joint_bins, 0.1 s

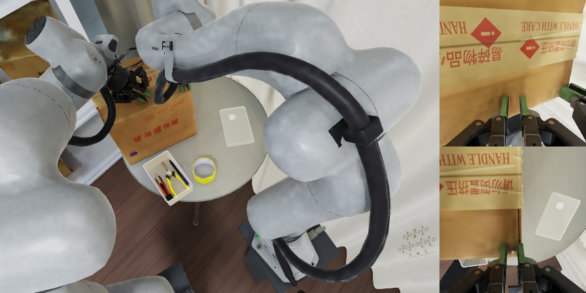R joints -6 -10 13 -130 3 121 7, 485 -168 284, 0 1 -100, -1 -100 -1, 18. L joints -17 0 -3 -123 -33 127 2, 506 -45 290, -2 -47 -89, 0 -89 47, 19. Camera -84 33 988, 41 -24 -88, -50 -87 0

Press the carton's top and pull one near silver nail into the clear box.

128 128 128 128 128 128 128 0 128 128 128 128 128 128 128 53
